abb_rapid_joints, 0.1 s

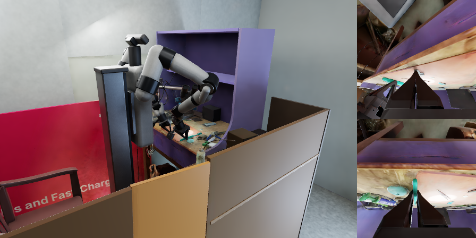R joints -62 28 -113 -112 -71 24 -62, 298 -13 17, 45 -2 -89, 2 100 -2, 7. L joints -55 65 -102 -119 -114 -15 -22, 266 122 19, 34 -30 -89, 61 79 -4, 0. Camera -506 -1025 613, 56 76 -34, 81 -59 0
T_ROB_R: MoveAbsJ [-62.1,27.9,-113.0,-112.5,-70.7,23.8,-62.0], vmax, fine, tool0;
T_ROB_R: g_MoveTo 7.3;
T_ROB_L: MoveAbsJ [-54.6,64.9,-101.7,-119.3,-114.0,-15.0,-21.9], vmax, fine, tool0;
T_ROB_L: g_MoveTo 0.0;

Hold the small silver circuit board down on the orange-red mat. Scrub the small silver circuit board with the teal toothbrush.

T_ROB_R: MoveAbsJ [-62.1,27.8,-113.0,-112.3,-70.9,23.6,-61.5], vmax, fine, tool0;
T_ROB_R: g_MoveTo 0.0;
T_ROB_L: MoveAbsJ [-54.0,64.4,-101.6,-118.8,-114.1,-14.8,-22.6], vmax, fine, tool0;
